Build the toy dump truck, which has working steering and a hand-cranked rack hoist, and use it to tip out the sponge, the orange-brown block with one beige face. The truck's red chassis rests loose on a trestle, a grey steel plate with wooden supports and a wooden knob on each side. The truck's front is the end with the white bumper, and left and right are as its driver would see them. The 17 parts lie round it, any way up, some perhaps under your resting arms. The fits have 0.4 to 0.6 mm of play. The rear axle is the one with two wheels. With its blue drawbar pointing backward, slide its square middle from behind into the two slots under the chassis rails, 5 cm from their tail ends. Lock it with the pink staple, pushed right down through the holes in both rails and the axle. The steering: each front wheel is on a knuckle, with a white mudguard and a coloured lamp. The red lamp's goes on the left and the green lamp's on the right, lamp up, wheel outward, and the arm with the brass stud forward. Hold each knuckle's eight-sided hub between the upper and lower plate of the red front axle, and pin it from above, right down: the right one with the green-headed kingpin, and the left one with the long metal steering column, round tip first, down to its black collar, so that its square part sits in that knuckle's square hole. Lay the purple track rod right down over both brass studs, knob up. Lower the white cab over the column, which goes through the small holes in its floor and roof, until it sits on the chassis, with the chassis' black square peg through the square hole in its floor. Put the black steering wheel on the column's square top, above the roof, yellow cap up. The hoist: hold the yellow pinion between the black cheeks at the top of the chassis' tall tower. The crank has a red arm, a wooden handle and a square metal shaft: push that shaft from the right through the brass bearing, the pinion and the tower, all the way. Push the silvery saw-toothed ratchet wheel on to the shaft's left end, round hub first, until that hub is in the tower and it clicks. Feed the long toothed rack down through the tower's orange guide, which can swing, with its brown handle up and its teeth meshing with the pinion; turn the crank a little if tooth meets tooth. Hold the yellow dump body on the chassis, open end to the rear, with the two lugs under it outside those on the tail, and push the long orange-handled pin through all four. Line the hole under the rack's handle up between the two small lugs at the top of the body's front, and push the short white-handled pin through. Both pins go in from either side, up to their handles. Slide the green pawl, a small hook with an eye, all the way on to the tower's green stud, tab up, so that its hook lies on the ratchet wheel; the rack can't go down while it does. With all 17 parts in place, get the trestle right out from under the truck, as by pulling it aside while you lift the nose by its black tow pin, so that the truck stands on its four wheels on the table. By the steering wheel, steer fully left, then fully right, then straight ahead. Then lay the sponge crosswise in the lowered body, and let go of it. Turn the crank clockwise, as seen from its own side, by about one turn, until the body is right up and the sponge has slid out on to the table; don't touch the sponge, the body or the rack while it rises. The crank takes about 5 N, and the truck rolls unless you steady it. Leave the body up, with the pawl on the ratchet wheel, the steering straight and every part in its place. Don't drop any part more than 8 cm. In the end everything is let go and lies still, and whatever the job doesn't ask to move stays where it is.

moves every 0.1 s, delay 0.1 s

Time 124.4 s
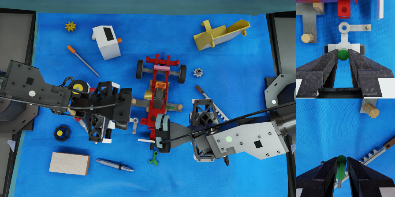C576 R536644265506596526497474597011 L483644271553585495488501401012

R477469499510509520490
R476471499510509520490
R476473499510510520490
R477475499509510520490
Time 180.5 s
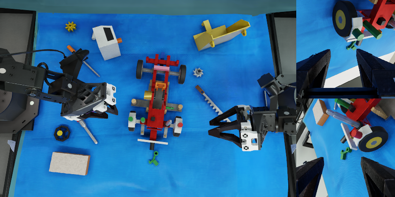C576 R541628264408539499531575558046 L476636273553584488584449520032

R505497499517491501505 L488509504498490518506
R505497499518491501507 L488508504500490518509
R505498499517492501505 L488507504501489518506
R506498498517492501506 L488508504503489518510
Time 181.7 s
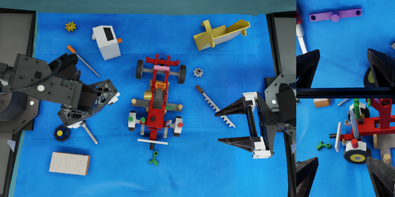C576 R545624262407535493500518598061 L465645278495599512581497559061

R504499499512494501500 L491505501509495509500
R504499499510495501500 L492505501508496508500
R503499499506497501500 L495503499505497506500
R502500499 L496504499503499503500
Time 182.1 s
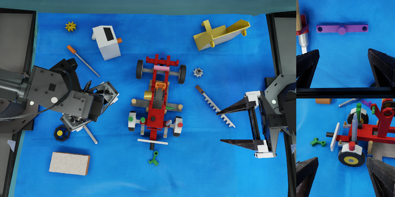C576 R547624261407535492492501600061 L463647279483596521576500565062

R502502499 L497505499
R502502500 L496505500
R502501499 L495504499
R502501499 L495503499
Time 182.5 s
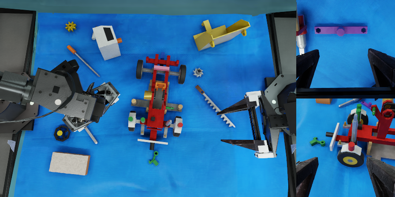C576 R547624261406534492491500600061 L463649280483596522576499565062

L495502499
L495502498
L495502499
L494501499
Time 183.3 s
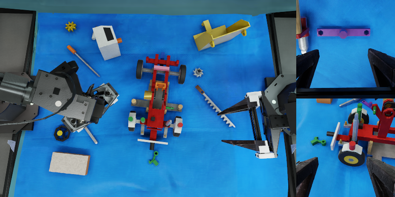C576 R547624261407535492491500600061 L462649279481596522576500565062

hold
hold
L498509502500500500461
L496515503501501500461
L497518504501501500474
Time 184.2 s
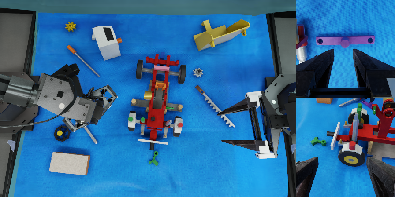C576 R547624261407534492491500600061 L461655280481595523577499564023

L499509504
L499508505
L499508504
L499509505
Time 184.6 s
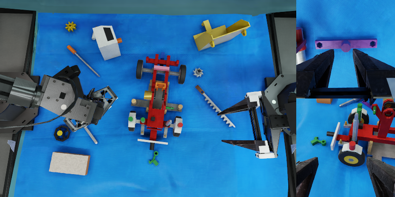C576 R547624261407534492491500600061 L460658280481595523577499564023

L500506504
L500503504
L500501504
L500501504
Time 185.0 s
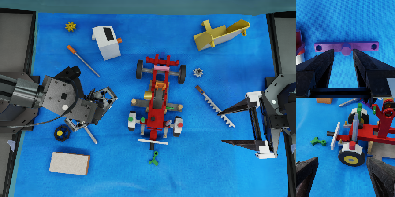C576 R547624261407534492491500600061 L460660281481595523577499564023

L501501504
L501501503
hold
hold
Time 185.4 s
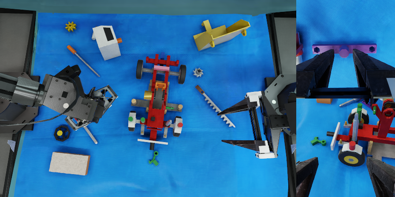C576 R547624261407534492491500600061 L460660282481595523576499564023

hold
hold
L500500500500500500476
L500500500500500500476
L500499500500500500489
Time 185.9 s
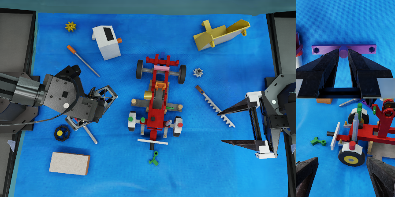C576 R547624261407534492491500600061 L460660282481595523576499565011

L500499500500500500490
L500499500500500500490
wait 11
R498501506493503498500 L501488499
R496502511486507497500 L501475499500501498490
R495502516482510496500 L506464497499503494490
R495502516482510496500 L511459495498505491490
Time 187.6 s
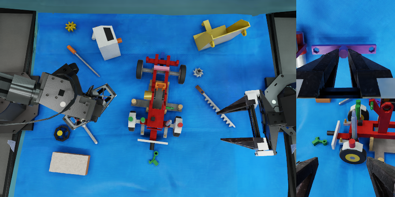C576 R547625263407536492496511599061 L459656282481595523576499565010

R496500511488507498500 L510469495498505492490
R496499510489506499500 L515470492498507491490
R495498510487507499500 L519468489498510490490
R495499511488507498500 L521468488498511490490
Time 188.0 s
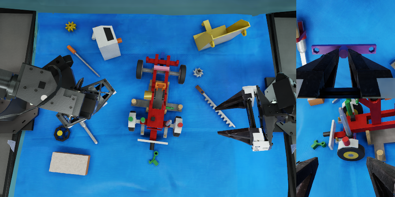C576 R546625267408539494505528596061 L463645281491597522579494561010

R495499511488508498500 L524468486499513490490
R494498511487508498500 L527468485499515490490
R494497510487508499500 L525470485500514491490
R493496511487508499500 L527471484500514492490
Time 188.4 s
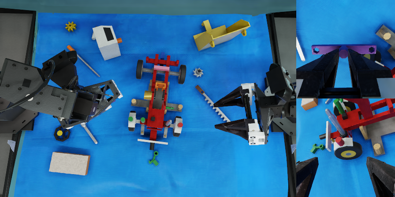C576 R545627271409542496516541590061 L470635278504598521586486549010

R493496511487508499500 L531472483501516493490
R493496510488508499500 L529476484501514494490
R494497511487508499500 L531482482502515496490
R493497512486509499500 L535486480503517497490
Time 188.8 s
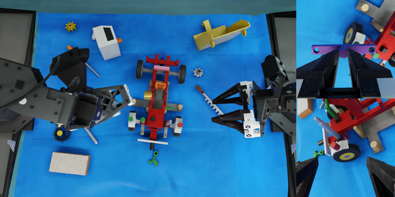C576 R543627274410544498525554580061 L479626273514597520592479534010

R494498511489508499500 L530489482503515498490
R493498511489508499500 L531490482503515498490
R493498511487509499500 L535490481504517497490
R494498511489508499500 L531491482503514497490
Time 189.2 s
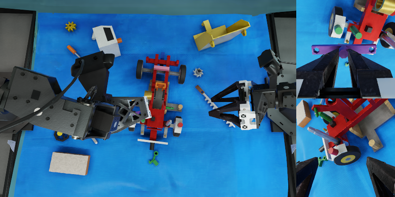C576 R542627278411546500535565567061 L490623268519596521596477517010

R495496506494505500500 L532491481504515497490
R496496503 L535490480504516497490
R496496501 L531491481504515497490
R496496501 L524507484504511501490
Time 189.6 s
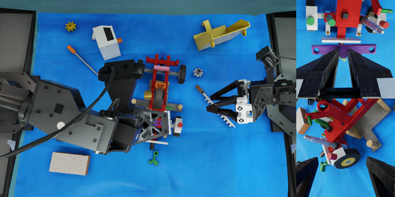C576 R542627280412548502539569560061 L500621264525595521597475499010

R496495501 L519522487505509505490
R496496501 L515526489504508506490
R497497501 L509527491503505505490
R498498501 L505525493503503504490
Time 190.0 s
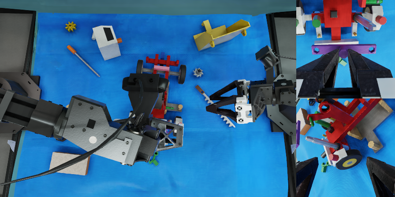C576 R541627280412547502539570560061 L506629261520595523598482490010

L503523494502502504490
L502518493502502503490
L503513494501502502490
L503508494
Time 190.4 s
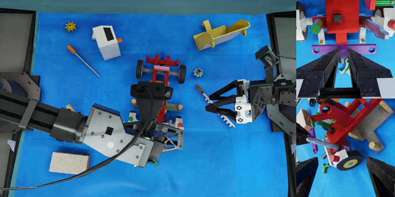C576 R541626280412547502539570560061 L506638261513596526599489489010

L503505494501502500490
L502505494
L503505494
L503502494
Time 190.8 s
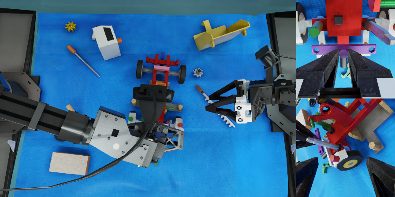C576 R541626280412547502539570560061 L506641261511596526599492489010

L502504494
L501505495500502500490
L500506495
L499503495
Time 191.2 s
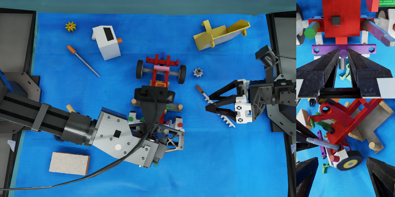C576 R541626280412547502539570560061 L507643260511596526599492488010

L500500495
L500500495
L500500495
L500500495
L500500496
L499500498
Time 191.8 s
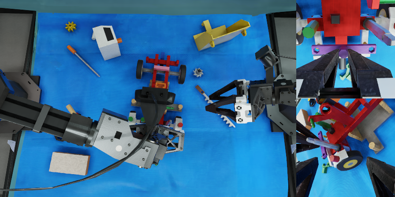C576 R541626280412547502539570560061 L507644260512596526599491488010

hold
hold
L501498501
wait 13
L501502500498500499490
L501505500495499499490
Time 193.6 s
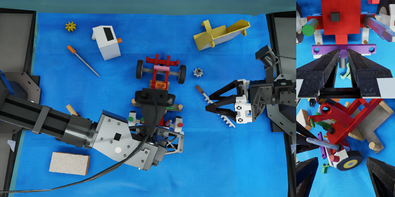C576 R541626280412547502539570560061 L507644259512596526599491487010

L500504501496499499490
L498503504
L498500505
L497499504
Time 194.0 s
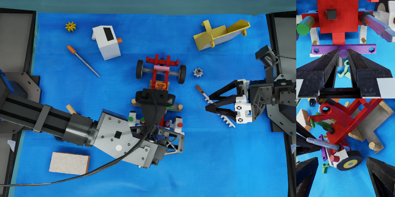C576 R541626280412547502539570560061 L507645258513596523599490487010

L498499504
L498499504
L498499503
L499499503
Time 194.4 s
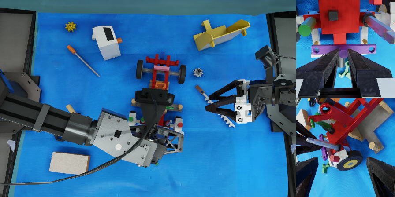C576 R541626280412547502539570560061 L507645259513597523599490487010

hold
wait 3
L500502500
L500503500
L500504500
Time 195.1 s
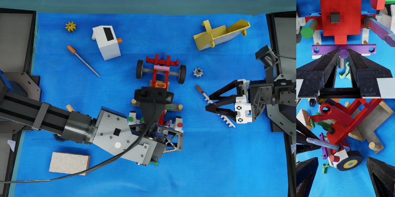C576 R541626280412547502539570560061 L507645259513597523599490488010

L500505501
L500506501
L500507501500500501490
L500506501
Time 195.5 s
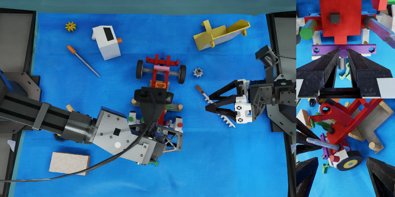C576 R541626280412547502539570560061 L507646259513597522599489488010

L500505500
L499506500
L499506501
L499506500
L500505500
L499505500
L500504500
L500504501
L500504500
hold
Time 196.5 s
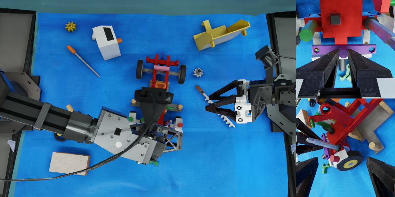C576 R541626280412547502539570560061 L507647259513597522599490488010

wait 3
L499499500
L498499499
L498499499
L498499499
L499498499
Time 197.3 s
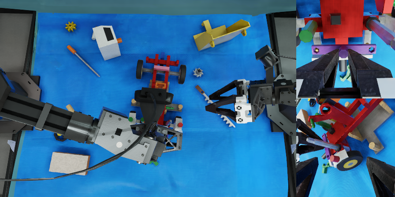C576 R541626280412547502539570560061 L506647259512597522599490488010

L499498499
L499498499
L499498499
L499497499
L500498498
L500497498
L500498499
L500498500
L501497500
L500497499
L500498500
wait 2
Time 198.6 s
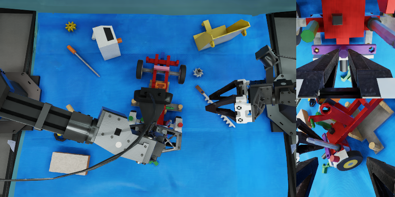C576 R541626280412547502539570560061 L506647259512597522599490488010

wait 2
L500502500
L500504500
L499505500
L499506500
L499506500
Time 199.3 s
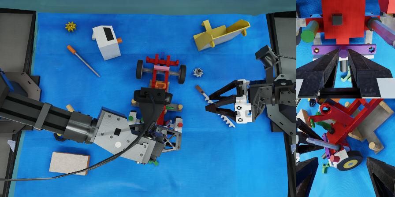C576 R541626280412547502539570560061 L506648259513597522599490488010

L500506500500501501490
L500507500500501507490
L500508500501500513490
L501508500501499511490
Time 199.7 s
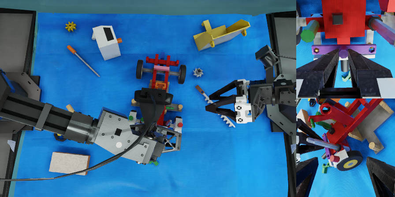C576 R541626280412547502539570560061 L506648259510597522599493487010

L502508501500499506490
L502507501
L502508500
L502507500
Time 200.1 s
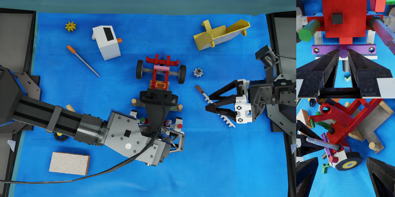C576 R541626280412547502539570560061 L506648259504597523599499487010

L502507501
L501505500
L501503501
hold
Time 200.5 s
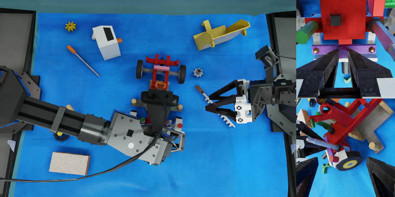C576 R541626280412547502539570560061 L506650259502597523599500487010

hold
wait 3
R492496512505499498500 L500500500500500500514
R483492523509499496500 L500500500500500500512
R479490529511500495500 L500500500500500500509
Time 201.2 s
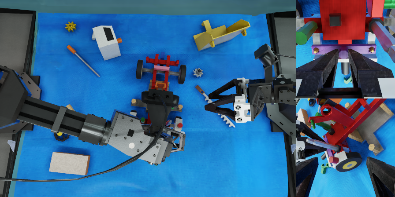C576 R539626282412548503539567563061 L506650259502597523599501487016

R477491530511498494500
R475492530510496494500
R477494528509497495500
R477496528510494494500 L500490498
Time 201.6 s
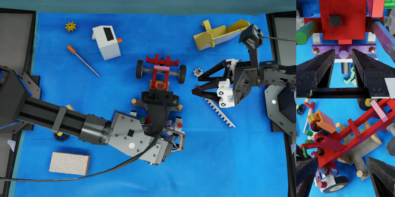C576 R531623292416553507541555573061 L506650259502597523599501487021

R475497529510492494500 L500480496
R477497527508493495500 L499477495
R477500528506492497500 L497477496498505498500
R475502528506491497500 L494476496495510495500
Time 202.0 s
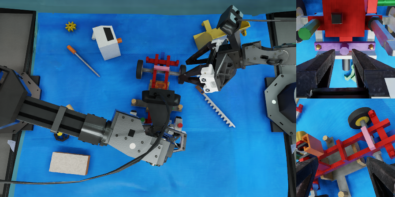C576 R523623301419559506536541584061 L506647259501597523599502487021

R477502527504493497500 L493477498494510494500
R476502527505491498500 L492482500493511493500
R475504528507487498500 L490487503493512493500
R478504526505489499500 L491489504494510493500
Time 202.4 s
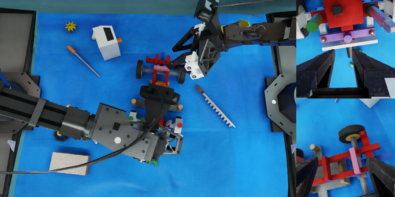C576 R515625310421562501526531592061 L504641258509598516596495473021

R477504526505488501500 L490488504494511491500
R474505527506486502500 L489488503494513490500
R479502522504489503500 L491490503495510492500
R479501522504488505500 L490490504495510491500
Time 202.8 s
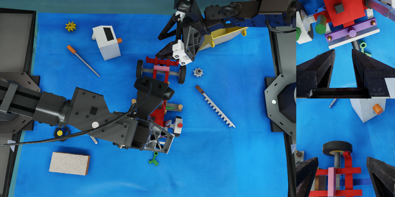C576 R507628320422562494510522597061 L501638259520598507590484459021

R476501524506485506500 L488489503495513489500
R481500519504489505500 L491490503496509490500
R481503521504490506500 L491491503497509489507
R478506522505487508500 L488492504497511488507
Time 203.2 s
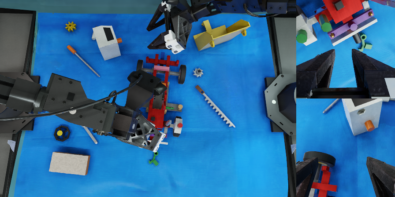C576 R501631327421560486493515599061 L497635260532595499581473448022

R481505518504490507500 L491492503497509490500
R483508520503491507500 L491492504498507490508
R481512520504489508500 L490493503499508489507
R482513518504489508500 L490493502499508489500
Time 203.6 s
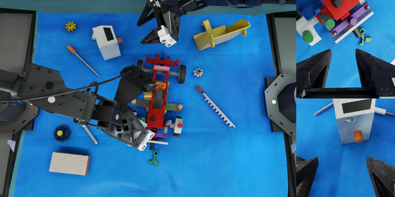C576 R495638334420556478478507597061 L494633261543590493570462440032

R482516516502491508500 L489492504500509486506
R481520514502492507500 L488492505501510484506
R486510508500495505500 L491494503500507488500
R489500501499498504500 L490494503501507488507
